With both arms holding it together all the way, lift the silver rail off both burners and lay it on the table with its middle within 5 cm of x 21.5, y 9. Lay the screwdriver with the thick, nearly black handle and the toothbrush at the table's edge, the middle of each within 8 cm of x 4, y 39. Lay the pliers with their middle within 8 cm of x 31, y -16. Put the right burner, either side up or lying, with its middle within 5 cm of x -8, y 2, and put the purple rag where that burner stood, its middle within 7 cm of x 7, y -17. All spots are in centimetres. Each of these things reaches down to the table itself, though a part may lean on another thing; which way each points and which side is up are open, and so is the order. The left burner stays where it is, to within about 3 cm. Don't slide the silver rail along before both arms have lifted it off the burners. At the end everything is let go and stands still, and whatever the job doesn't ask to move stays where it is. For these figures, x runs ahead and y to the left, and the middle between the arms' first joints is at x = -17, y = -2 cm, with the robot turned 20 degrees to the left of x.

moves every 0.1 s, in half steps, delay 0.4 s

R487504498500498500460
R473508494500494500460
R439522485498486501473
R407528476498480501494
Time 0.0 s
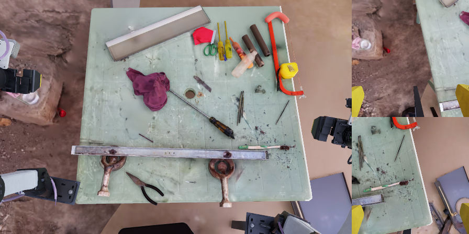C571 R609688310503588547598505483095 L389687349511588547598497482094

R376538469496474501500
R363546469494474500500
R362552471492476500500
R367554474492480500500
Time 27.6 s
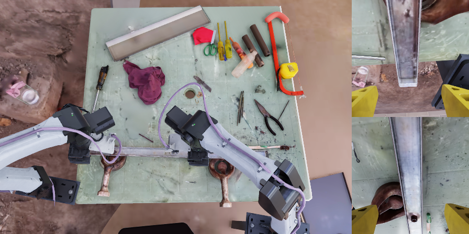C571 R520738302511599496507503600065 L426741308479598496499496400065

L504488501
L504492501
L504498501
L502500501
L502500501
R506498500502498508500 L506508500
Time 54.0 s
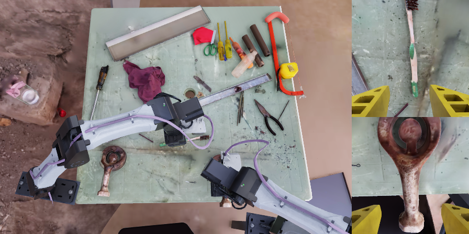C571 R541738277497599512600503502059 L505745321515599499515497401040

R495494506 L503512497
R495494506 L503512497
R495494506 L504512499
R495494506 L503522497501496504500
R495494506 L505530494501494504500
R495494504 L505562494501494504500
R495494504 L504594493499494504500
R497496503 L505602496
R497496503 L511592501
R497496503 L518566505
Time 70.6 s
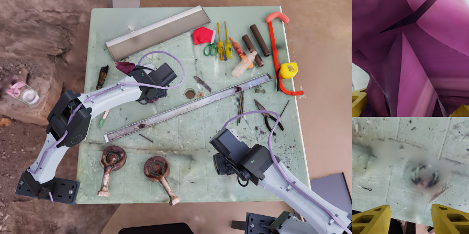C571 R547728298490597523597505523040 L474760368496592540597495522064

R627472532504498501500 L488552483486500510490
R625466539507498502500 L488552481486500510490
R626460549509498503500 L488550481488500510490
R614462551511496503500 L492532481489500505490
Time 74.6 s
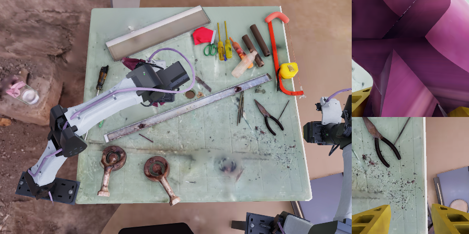C571 R608717316497594534600503502040 L485728350501593538600500497059

L597494351506564492490
L595506352505564494490
L599520353503564497490
L605536351504566499490
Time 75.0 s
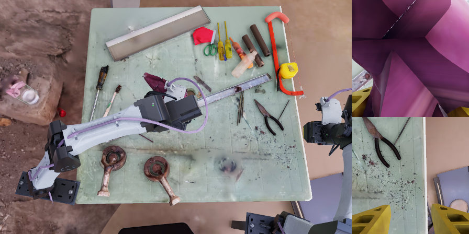C571 R608717316497594534600503502040 L501724326516591538594498465059

L612562361504562499490
L608584369504558499490
L599614405501544498490
L589636437498532494490
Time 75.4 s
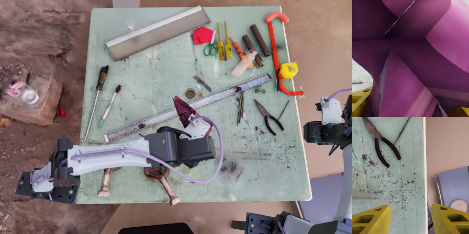C571 R608717316497594534600503502040 L516725302530589533576498436059

L574634469498518492490
L562626490498508492490
L546596494498504492490
L536568495498502492490
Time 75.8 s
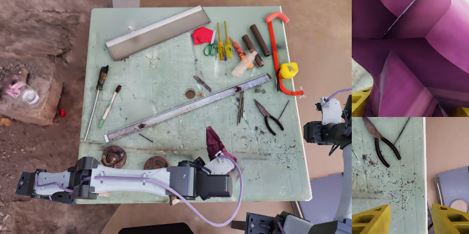C571 R608717316497594534600503502040 L531741284536590525557500418059

L524538497498502492490
L518522499498502494490
L512520498
L508520498
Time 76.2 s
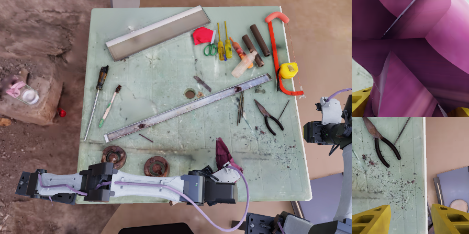C571 R608717316497594534600503502040 L537757283537590524554500416059

L508520498
L506520498
L508520498
L508520498
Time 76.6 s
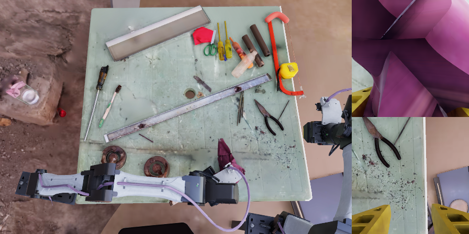C571 R608717316497594534600503502040 L538757283539589524554499416059

L508520498
L508520498
L508520498
L506516498
L504510499
L504504499
L504504499
L502504499
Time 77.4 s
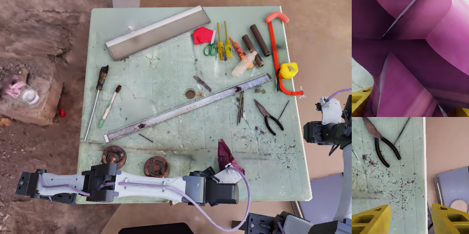C571 R608717316497594534600503502040 L539759283539589524554499416059

L502504499
L502504499
L502504499
L502504499
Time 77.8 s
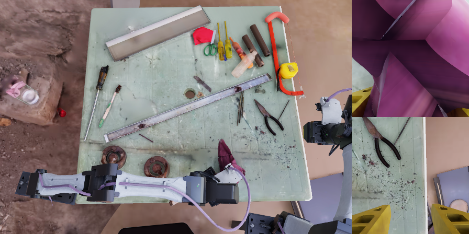C571 R608717316497594534600503502040 L539759282539589523553499416058

L502504499
L502504499
L502504499
L502504499
hold
L500504500
L500504500
L500504500500500500534
L498504501500500500535
L498504501500500500528
L496506501
L494506502
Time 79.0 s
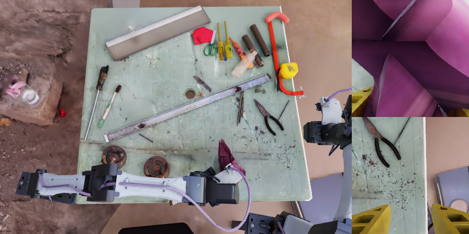C571 R608717316497594534600503502040 L539759282540589523553498415064

L492506502
L492506500
L489478499498498501500
L486452496499500498500
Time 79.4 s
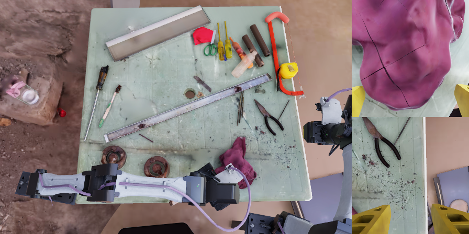C571 R608717316497594534600503502040 L540759282541588523553497415092

L467402493499500496500
L446356494498500494500
L417322521498500494500
L399308547498500492500
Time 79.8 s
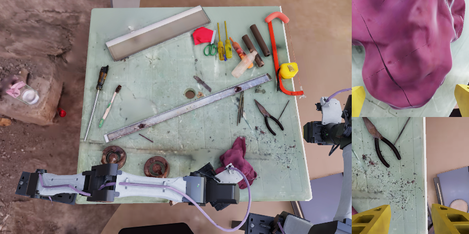C571 R608717316497594534600503502040 L540759282541588523553497415092

L382342580
L375382611499502502500
L374424627500502506500
L378442627500506508500
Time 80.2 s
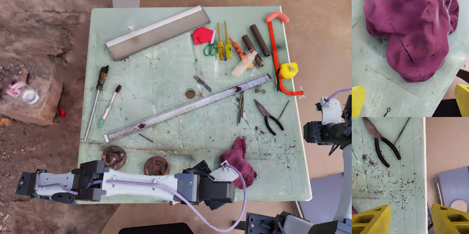C571 R608717316497594534600503502040 L531741284542588522553496415092

L380444620500510506500
L385436617499514504500
L385430615499514502500
L382432613499516504500
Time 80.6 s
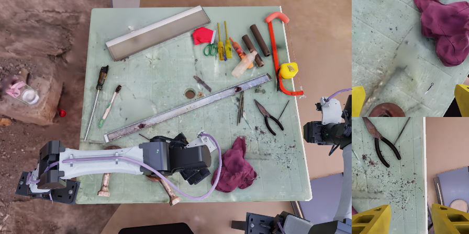C571 R608717316497594534600503502040 L512726306540588524556497417092

L389448597498516507500
L399462581497516509500
L429472549494516508500
L454474527495516504500
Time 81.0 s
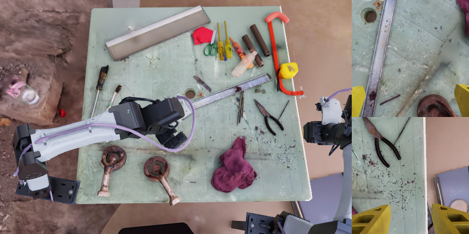C571 R608717316497594534600503502040 L496718330539589524556498417092

L480478502496514501500
L491488486496512499500
L495490485496508499500
L496490487496506499500
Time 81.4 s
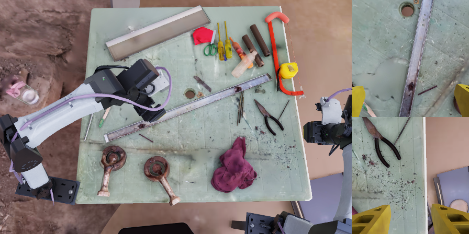C571 R608717316497594534600503502040 L482715345535591523555500417092

L496490487
L498490486
L498488488
L498488488
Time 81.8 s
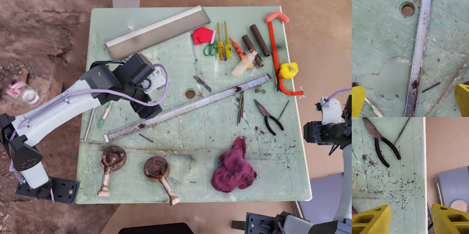C571 R608717316497594534600503502040 L482715345536591521552499414092

L497490490
L498492492
L498492492
L498492492
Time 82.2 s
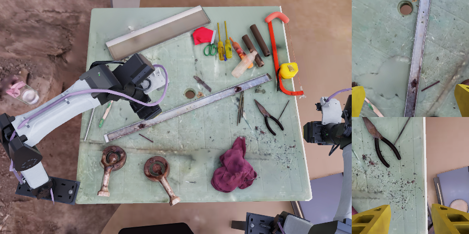C571 R608717316497594534600503502040 L481715344536591520551499414092

L498492492
L498492492
L498492494
L498492494
L498492494
L498492494
L499490496
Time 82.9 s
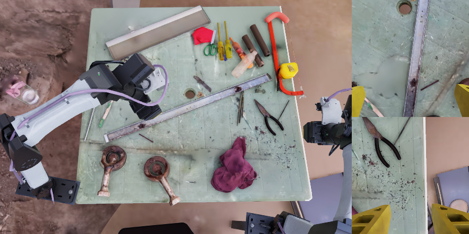C571 R608717316497594534600503502040 L481715344536591519551498414092

L497492497
L497492497
L499492496
L499492496
L499492496
L499492496
L499492496
L498492499
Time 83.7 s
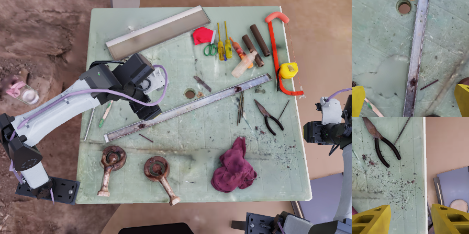C571 R608717316497594534600503502040 L481715344536592519551498414092

L498492499
L499492498
L499492498
L499492498
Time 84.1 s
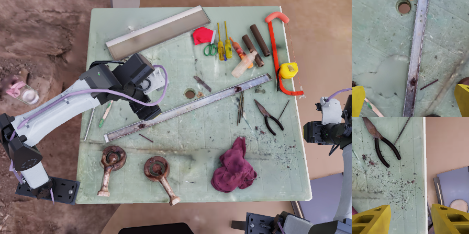C571 R608717316497594534600503502040 L481715343536592519551498414092

L498492501
L498492501
L498492501
L499492498
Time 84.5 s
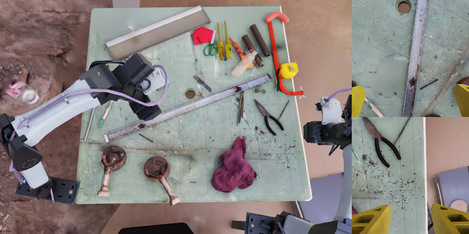C571 R608717316497594534600503502040 L481715343535592518550498414092

done
